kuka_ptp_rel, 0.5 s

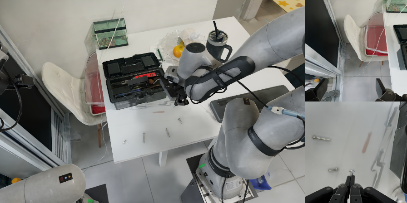R joints 65 -26 -68 -167 -39 150 -63, 326 -236 94, 0 10 -99, 99 12 1, 4. L joints 7 -64 4 -163 -3 128 11, 352 355 400, 50 -1 -86, -2 -100 0, 89. Camera -170 38 934, 53 -16 -83, -29 -96 0

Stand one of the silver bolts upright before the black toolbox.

R: PTP_REL {A1 9.42, A2 10.62, A3 10.90, A4 4.98, A5 -6.25, A6 -6.19, A7 12.12}
R: GRIP(0.2)
